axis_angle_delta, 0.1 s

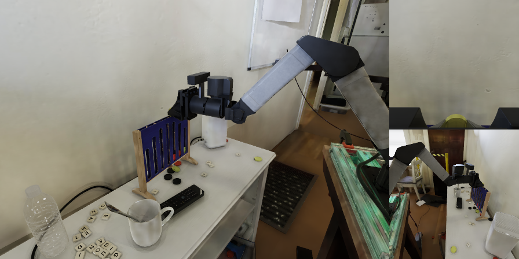R 632 -53 259, 98 -21 -1, -21 -98 0, 29. Camera 318 567 504, 32 -85 -41, -94 -35 0

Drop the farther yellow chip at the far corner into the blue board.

position: 0.0 0.0 -0.4; rotation: 0.99 0.17 0.00 0.3; gripper: 2.2
